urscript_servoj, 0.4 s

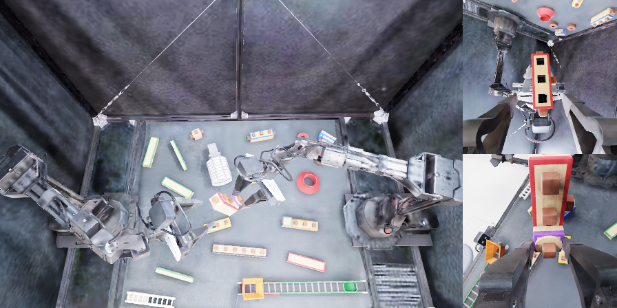R joints -18 -3 6 51 57 -59, 0 12 307, -47 68 -56, 87 48 -16, 30. L joints -35 -23 27 68 63 -93, -44 98 349, 43 -83 -36, 85 51 -15, 59. Camera -188 18 1056, 40 2 -92, 0 -100 -2
servoj([-0.3108, -0.0490, 0.1063, 0.8965, 0.9895, -1.0249]) # right
rq_move(125) # right
servoj([-0.6141, -0.3996, 0.4690, 1.1879, 1.0999, -1.6203]) # left
rq_move(2) # left

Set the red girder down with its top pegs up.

servoj([-0.3218, -0.0623, 0.1223, 1.0250, 0.9617, -1.1146]) # right
rq_move(255) # right
servoj([-0.6117, -0.3851, 0.4624, 1.2234, 1.0971, -1.6442]) # left
